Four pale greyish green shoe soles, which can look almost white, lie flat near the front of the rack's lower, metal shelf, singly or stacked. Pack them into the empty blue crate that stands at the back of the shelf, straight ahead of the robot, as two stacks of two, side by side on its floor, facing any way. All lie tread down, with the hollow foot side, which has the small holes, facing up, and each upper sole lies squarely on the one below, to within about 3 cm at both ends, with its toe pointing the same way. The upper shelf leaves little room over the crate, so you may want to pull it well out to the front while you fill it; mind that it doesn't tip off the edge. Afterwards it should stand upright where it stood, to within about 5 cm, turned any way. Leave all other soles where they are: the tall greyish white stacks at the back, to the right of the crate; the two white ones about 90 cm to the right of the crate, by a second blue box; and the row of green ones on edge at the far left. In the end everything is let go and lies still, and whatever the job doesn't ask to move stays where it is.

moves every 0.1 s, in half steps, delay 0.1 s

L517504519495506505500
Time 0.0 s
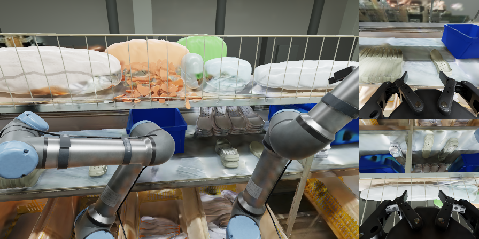C521 R646531424488552585401499487087 L369607414489553584599498514088

L537508538490510513500
L569514567484520524495
L587516580481526532495
L612518593478534537489
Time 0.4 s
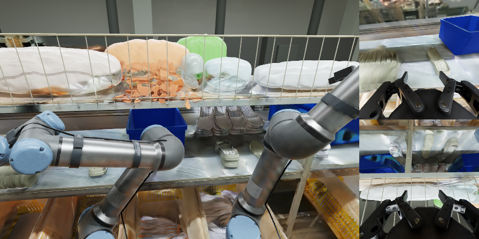C521 R646531424488552585401499487087 L376608421490558581599509506085

L619516595480536541494
L630510592483538544488
L633506586487540547493
L638498581491540547487
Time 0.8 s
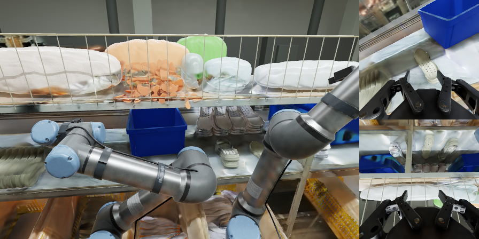C521 R646531424488552585401499487087 L398611438491565576592534481073

L640494577495540548493
L641486571503538549488
L641482569507538550495
L642478568511534550495
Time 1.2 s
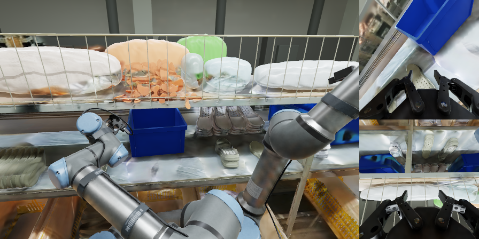C521 R646531424488552585401499487087 L424609452490563577569560460060

L644476568513532550500
L644474566517528551500
L644472566519526551500
L637472559519520547500
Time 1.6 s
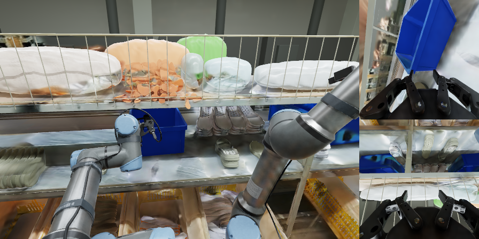C521 R646531424488552585401499487087 L449604464487552584538581456058

L626474553518516545500
L598480537513510534500
L575486527510508526500
L536492513506504513500
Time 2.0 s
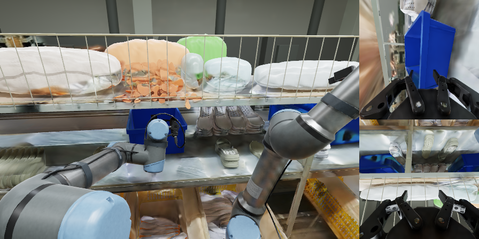C521 R646531424488552585401499487087 L470600473483539590511592462058

L515498506503502507500
hold
hold
hold
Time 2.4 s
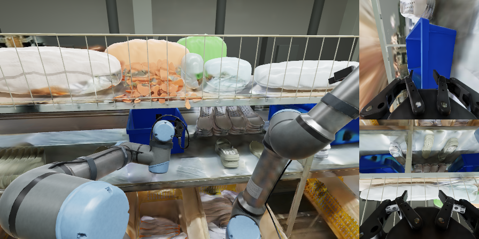C521 R646531424488552585401499487087 L474599474483537591507593464058

L497508518
L493514533
L489520549500502500500
L489520549
L491518545
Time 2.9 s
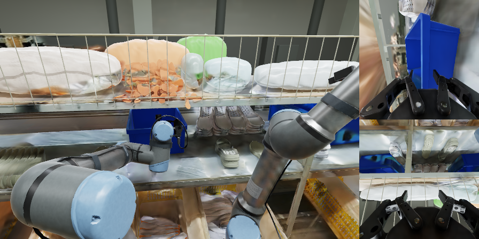C521 R646531424488552585401499487087 L472602480483537591506593464058

L492516539
L495508521500500500460
L497504510500500500460
L502498500500500500460
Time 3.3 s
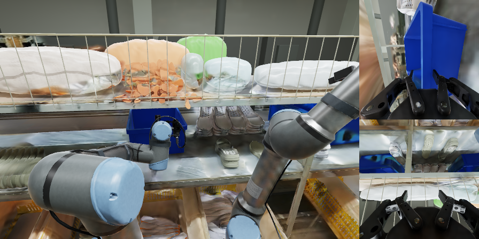C521 R646531424488552585401499487087 L471605486484537591506593464048

L502498500500500500460
L502498500500500500473
L500498500500500498473
L500498500500500498473
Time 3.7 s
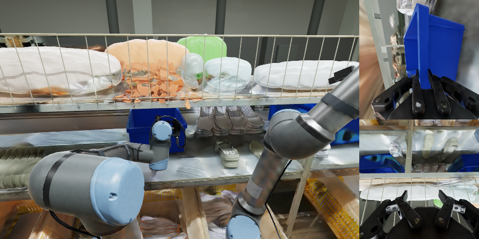C521 R646531424488552585401499487087 L471605486484537591506593463027

hold
hold
L509498477
L519498456
